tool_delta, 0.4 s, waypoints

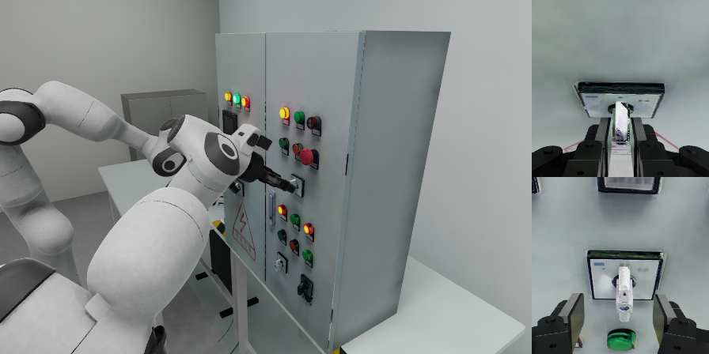R 49 357 815, 71 56 42, 52 -1 -85, 45. L -118 499 1108, 53 79 31, 53 -2 -84, 13. Camera 835, 0 38 92, 100 0 0

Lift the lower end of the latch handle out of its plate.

R459472478502499502501 L500500500500500500488
